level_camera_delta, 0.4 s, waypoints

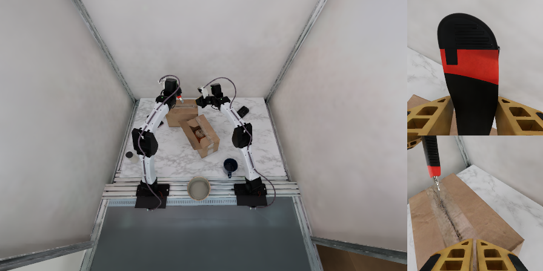R -45 781 718, -83 43 35, 49 28 83, 1. L -192 698 749, -9 44 89, 85 -43 30, 37. Camera 984, 1 87 49, 100 -1 0

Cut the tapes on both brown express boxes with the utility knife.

R501500501500500500499 L499503500500498501463
